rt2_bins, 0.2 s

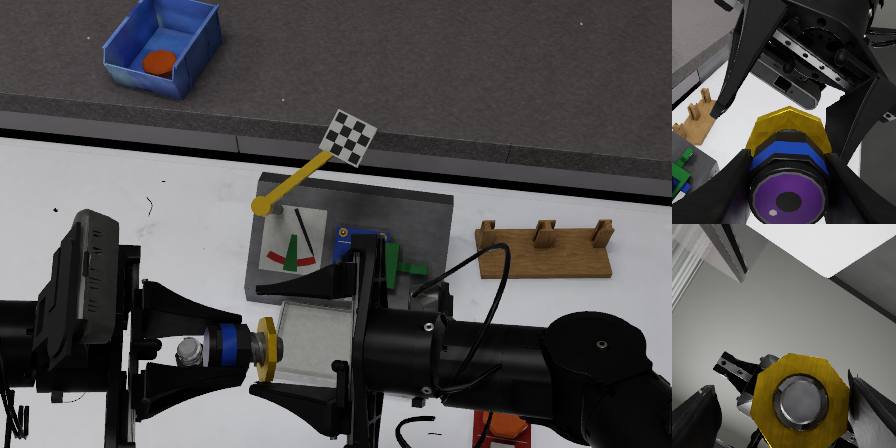R 248 41 273, 7 96 -28, -82 -11 -56, 65. L 233 74 275, 30 -91 -28, -96 -29 -6, 34. Camera 18 -46 758, 57 10 -81, 18 -98 0

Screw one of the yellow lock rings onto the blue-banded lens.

0 128 128 128 128 128 128 88 128 127 128 108 196 144 255
